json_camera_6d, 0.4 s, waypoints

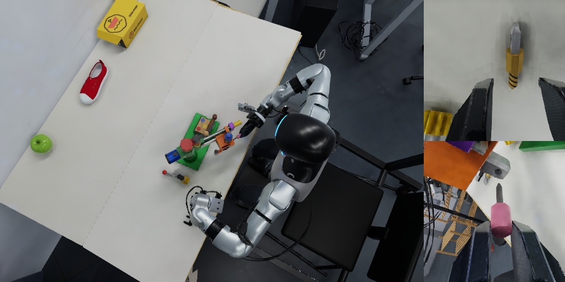R 115 -24 1110, -67 74 2, -23 -24 94, 12. L -56 236 1096, -13 21 97, -19 95 -24, 32. Camera 1159, 0 -24 -97
{"right": {"position": [0.115, -0.024, 1.110], "rotation": [-0.701, -0.629, -0.336, -0.234, -0.242, 0.942], "gripper": 0.012}, "left": {"position": [-0.056, 0.236, 1.096], "rotation": [0.973, 0.218, 0.081, -0.193, 0.952, -0.237], "gripper": 0.032}}

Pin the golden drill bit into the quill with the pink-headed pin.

{"right": {"position": [0.115, -0.023, 1.110], "rotation": [-0.701, -0.629, -0.337, -0.235, -0.243, 0.941], "gripper": 0.000}, "left": {"position": [-0.059, 0.242, 1.120], "rotation": [0.973, 0.218, 0.080, -0.194, 0.952, -0.237], "gripper": 0.031}}
